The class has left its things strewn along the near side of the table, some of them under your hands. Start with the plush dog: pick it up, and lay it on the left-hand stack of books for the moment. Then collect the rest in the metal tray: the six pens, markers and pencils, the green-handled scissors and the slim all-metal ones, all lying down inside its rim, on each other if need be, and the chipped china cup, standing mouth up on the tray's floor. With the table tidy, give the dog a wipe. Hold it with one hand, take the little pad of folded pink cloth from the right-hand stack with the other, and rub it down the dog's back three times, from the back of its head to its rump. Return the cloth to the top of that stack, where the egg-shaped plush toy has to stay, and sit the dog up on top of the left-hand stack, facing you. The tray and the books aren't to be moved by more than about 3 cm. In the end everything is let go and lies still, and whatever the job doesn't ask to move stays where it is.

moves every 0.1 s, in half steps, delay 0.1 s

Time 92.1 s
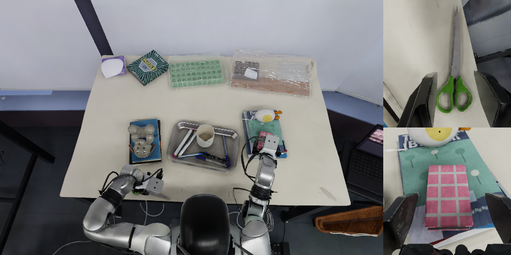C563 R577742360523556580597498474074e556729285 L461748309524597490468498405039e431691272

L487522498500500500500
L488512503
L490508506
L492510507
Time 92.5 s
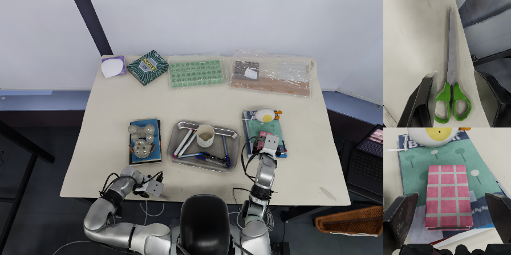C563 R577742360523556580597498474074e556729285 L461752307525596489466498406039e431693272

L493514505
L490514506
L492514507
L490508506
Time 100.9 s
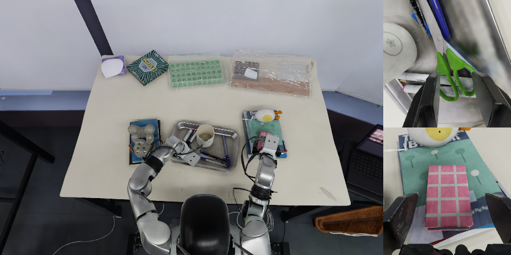C563 R577742360523556580597498474074e556729285 L493751349525594522433533434033e454701301

L445464498529536505500
L443456494529538505500
L464466496517524502500
L464464496515522501500
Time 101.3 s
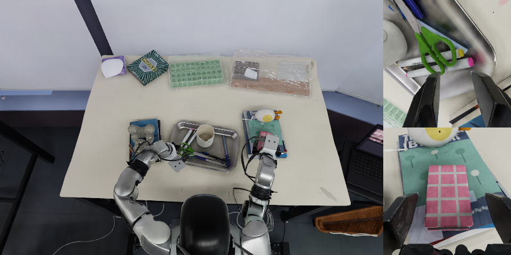C563 R577742360523556580597498474074e556729285 L483747346526592528419537454033e446698296

L453456497519522502500
L448454501518520504500
L449456500518522504500
L439456502518522504500
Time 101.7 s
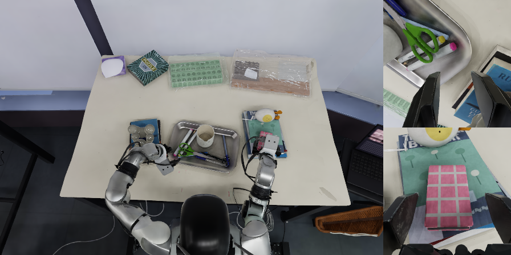C563 R577742360523556580597498474074e556729285 L474742344527591531412537471033e442694292

L428456503519518507500
L430458502518518509500
L424460501518518509500
L418460500517516511500
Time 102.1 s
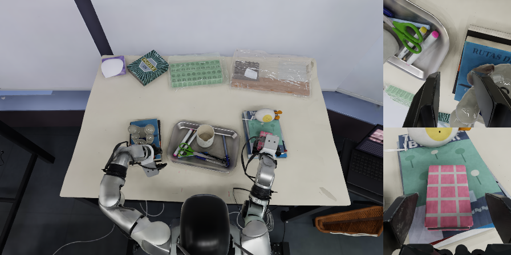C563 R577742360523556580597498474074e556729285 L461737343526590536406533486033e439690289

L442472501513510506500
L439474502512508508500
L436472504514510507500
L425472504513508511500
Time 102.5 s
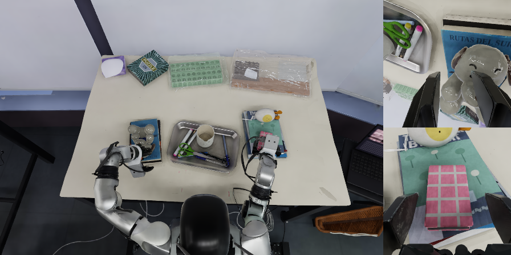C563 R577742360523556580597498474074e556729285 L453733342526589538405530496033e438688287

L447482503510504507500
L465502508507502503500
L476518513505500503500
L478520518507500503500
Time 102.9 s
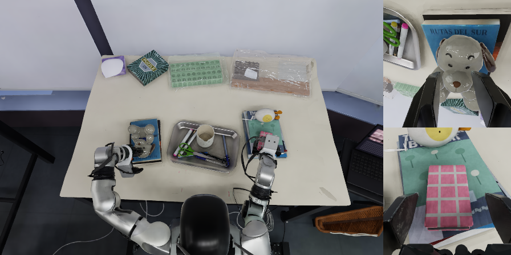C563 R577742360523556580597498474074e556729285 L446735343524589540403526502033e438687287

L481516517508500502500
L486512515506498501500
L491510514504496500500
L496508513505496498500
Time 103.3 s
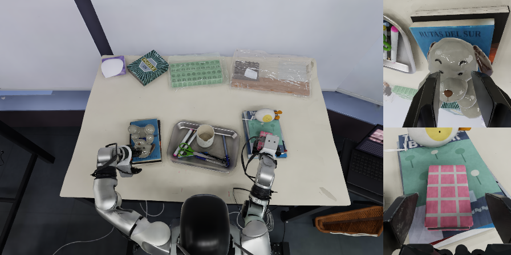C563 R577742360523556580597498474074e556729285 L445738344524588540403524503033e439689288

L496508513504496497500
L496508513505494498500
L494504513504494500500
L493496510505494498500
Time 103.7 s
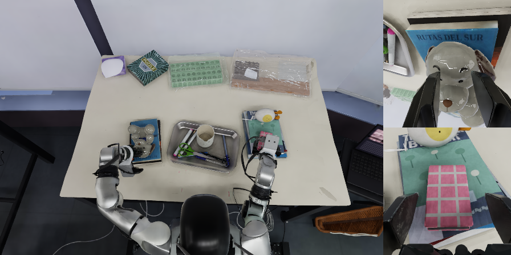C563 R577742360523556580597498474074e556729285 L445741345522589540403523503033e439690289

L497490512506496496500
L496490509506496496500
L496490509504496497500
L496490509504496497500
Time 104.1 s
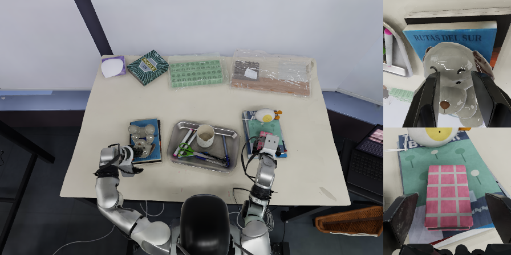C563 R577742360523556580597498474074e556729285 L446741345523588541403524503033e439690289

L492492507504496497500
L491492505503496499500
L493492505504496500500
L493492505504494500500
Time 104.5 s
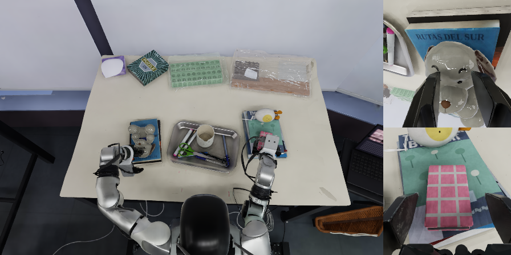C563 R577742360523556580597498474074e556729285 L445741345523589540403524503033e439690289

L493492505505496498500
L494490508504496495500
L494490508504496495500
L492492507504494497500
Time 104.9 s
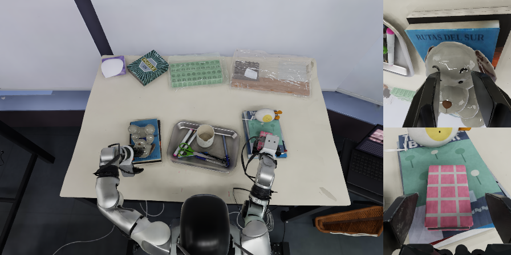C563 R577742360523556580597498474074e556729285 L446741345524588540403525503033e439690289

L493492505504496500500
L493492505504496500500
L493490505505496498500
L494490508504494497500
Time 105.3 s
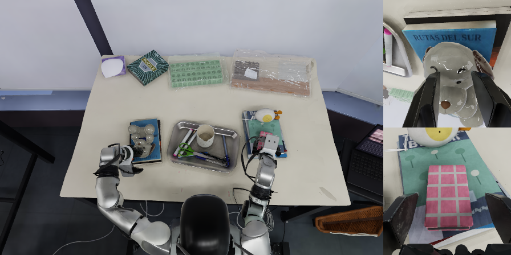C563 R577742360523556580597498474074e556729285 L445741345522589540403523503033e439690289

L494490508504494497500
L495490506504496497500
L495492506504496497500
L495492506505496498500
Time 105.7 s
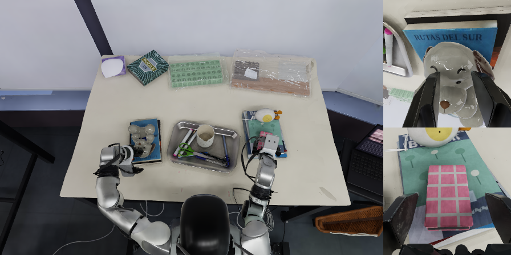C563 R577742360523556580597498474074e556729285 L446741345523589540403524503033e439690289

L492492507505494498500
L492490507505496498500
L496490509504496495500
L494490508504496497500
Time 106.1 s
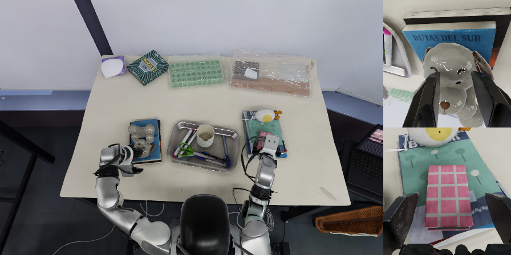C563 R577742360523556580597498474074e556729285 L446741345524588540403524503033e439690289

L492490507505494498500
L493490505505496498500
L495490506505496498500
L497490507504496497500
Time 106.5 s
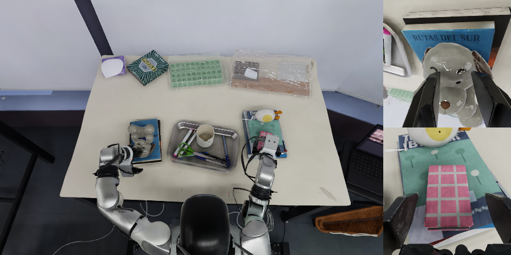C563 R577742360523556580597498474074e556729285 L445741345522589540403523503033e439690289

L496490509504496497500
L496490509504496497500
L495492506504496497500
L493492505505496498500
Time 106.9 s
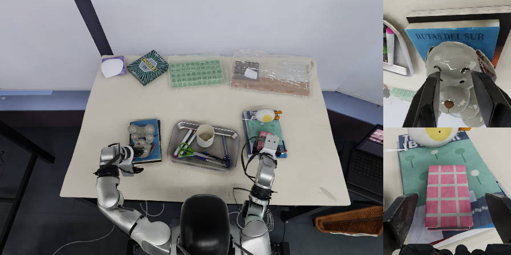C563 R577742360523556580597498474074e556729285 L446741345523589540403524503033e439690289

L493492505505496498500
L492492507505494498500
L494490508505494498500
L496490509504496497500
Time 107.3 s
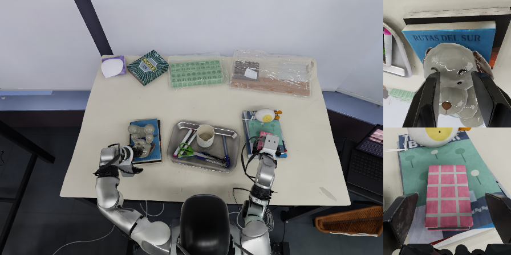C563 R577742360523556580597498474074e556729285 L445741345522589540403523503033e439690289

L497490507504496495500
L493490505504496497500
L491492505504496497500
L492492507505496498500
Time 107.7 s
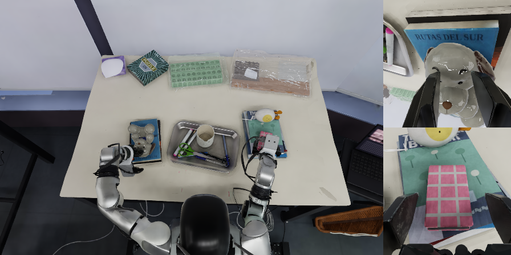C563 R577742360523556580597498474074e556729285 L446741345524588540403525504033e439690289

L492492507504494500500
L492490507504494500500
L494490508504496497500
L495490506504496495500
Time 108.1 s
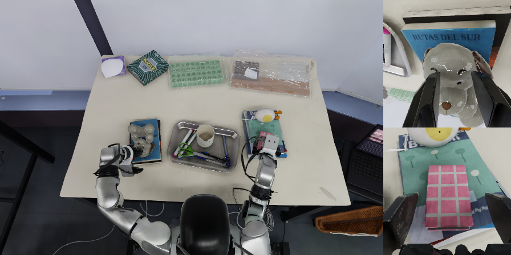C563 R577742360523556580597498474074e556729285 L446741345523589540403524503033e439690289

L493490505504496497500
L493492505504496500500
L493492505504496500500
L493490505505496498500
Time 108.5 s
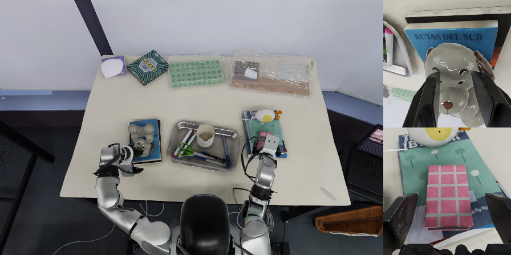C563 R577742360523556580597498474074e556729285 L445741345523589540403523503033e439690289

L494490508504494497500
L494490508504494495500
L494490508504494495500
L495490506505496498500
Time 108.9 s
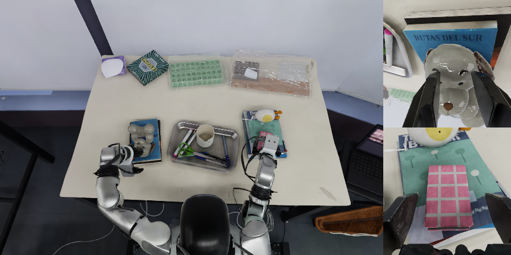C563 R577742360523556580597498474074e556729285 L446741345523589540403524503033e439690289

L492490507505496498500
L494490508505496498500
L494490508504496495500
L494490508504496497500
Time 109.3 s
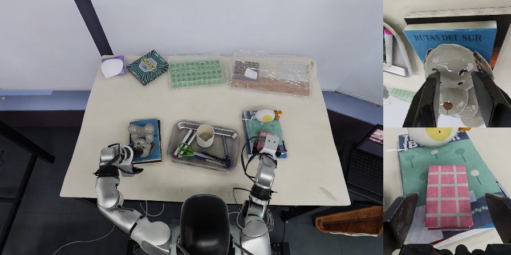C563 R577742360523556580597498474074e556729285 L446741345524588540403524503033e439690289

L494490508505496498500
L493492505504494500500
L495492506505496498500
L497490507504496495500
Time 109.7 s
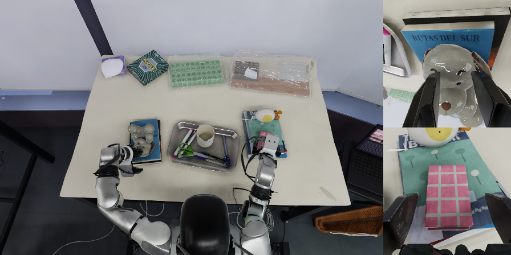C563 R577742360523556580597498474074e556729285 L445741345522589540403523503033e439690289

L496490509504496495500
L492490507504496497500
L495492506504496500500
L493492505504494500500
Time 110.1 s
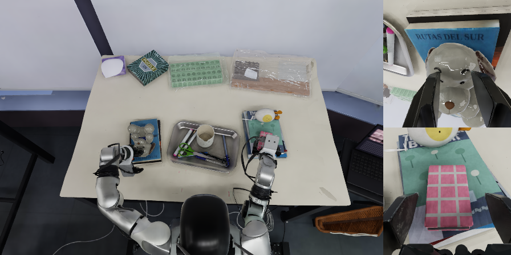C563 R577742360523556580597498474074e556729285 L445741345523589540403523503033e439690289

L495490506505494498500
L496488509504496495500
L496490509504496495500
L492492507504496497500
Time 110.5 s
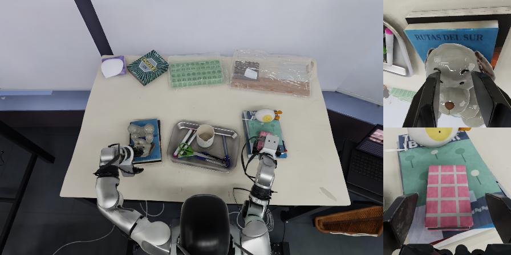C563 R577742360523556580597498474074e556729285 L446741345524588541403525503033e439690289

L491492505503496499500
L491492505503496499500
L493492505504496500500
L493492505505496498500
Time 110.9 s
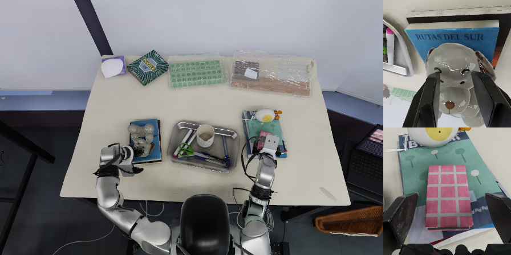C563 R577742360523556580597498474074e556729285 L445741345523589540403524503033e439690289

L494490508505494498500
L496488509506494496500
L496490509504496495500
L497490507504496495500
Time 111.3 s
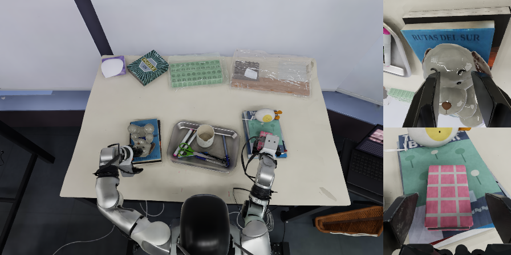C563 R577742360523556580597498474074e556729285 L446741345524588540403524503033e439690289

L494490508504496497500
L492492507504496500500
L493492505504496500500
L493492505504496500500
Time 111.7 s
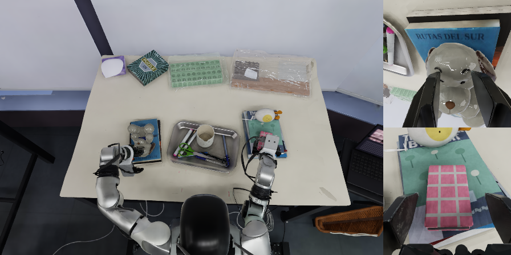C563 R577742360523556580597498474074e556729285 L445741345523589540403524503033e439690289

L492490507505496498500
L494490508504494495500
L494490508504494497500
L494490508505496498500
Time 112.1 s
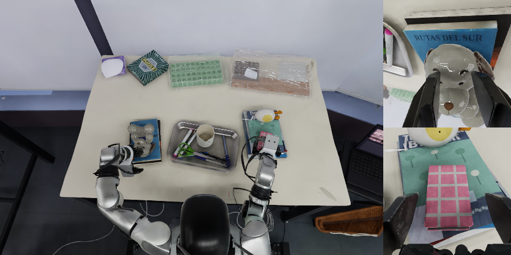C563 R577742360523556580597498474074e556729285 L445741345523589540403524503033e439690289

L495490506505496498500
L495490506505496498500
L496490509504496497500
L496490509504496495500
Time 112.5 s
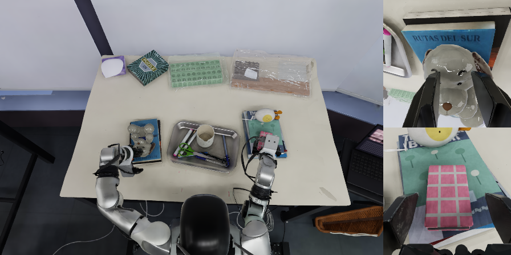C563 R577742360523556580597498474074e556729285 L446741345523589540403524503034e439690289

L494490508504496497500
L491492505505494498500
L491492505504494500500
L494490508505496498500
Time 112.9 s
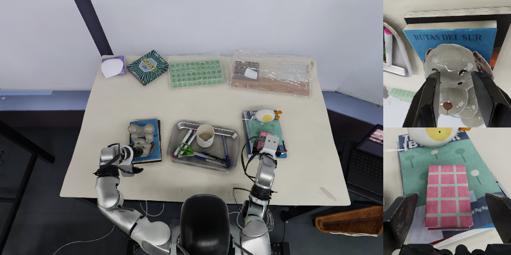C563 R577742360523556580597498474074e556729285 L445741345522589540403523502034e439690289

L497488510504496495500
L496490509504496497500
L493492505504496497500
L493492505
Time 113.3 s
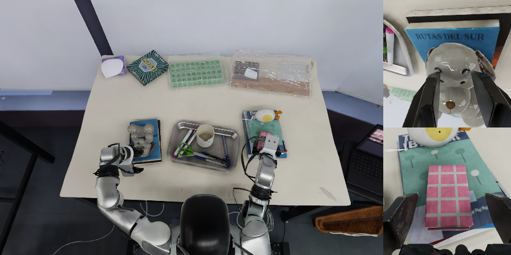C563 R577742360523556580597498474074e556729285 L446741345524588540403524503033e439690289

L493492505505496498500
L490492506504494500500
L492490507504494500500
L496488509505496498500
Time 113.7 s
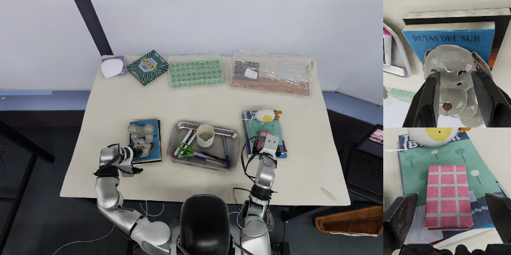C563 R577742360523556580597498474074e556729285 L445741345522589540403523502033e439690289

L498490508504496495500
L498490508504496495500
L497490507504496495500
L497490507505496498500
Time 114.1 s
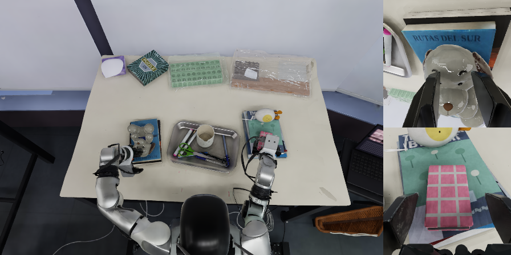C563 R577742360523556580597498474074e556729285 L445741345523589540403523503034e439690289

L496490509505496498500
L496488509505496498500
L496488509504496495500
L497490507504496495500
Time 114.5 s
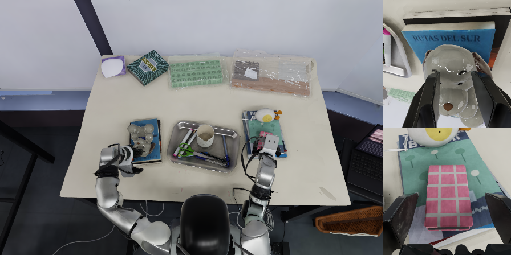C563 R577742360523556580597498474074e556729285 L445741345523589540403524503034e439690289

L495492506504496497500
L493492505
L492492507
L495490506505496498540
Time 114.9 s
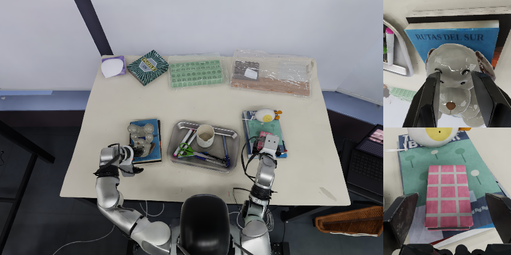C563 R577742360523556580597498474074e556729285 L446741345524588540403525503034e439690289

R500498500 L492490507505496498540
L494490508505496498531
R500500500 L496490509505496498513
L496490509505496498500
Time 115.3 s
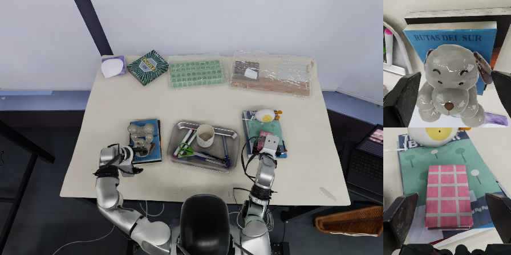C563 R577742360523556580597498474074e556729285 L445741345523589540403524503079e439690289

L494490508504496497500
R500508513503498499500 L499500520505494494500
R499516524 L502510528507492490500
R498516521500496500500 L497508525508492493500
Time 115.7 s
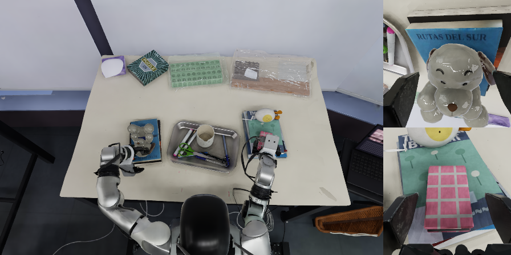C563 R577744361523556580597497474074e556729286 L447742347526588541404527503080e440691290

R501510521 L492508521506492496500
R502508519 L496510518505494498500
R501508521 L496512518505494498500
R502506514 L493506514504494500500
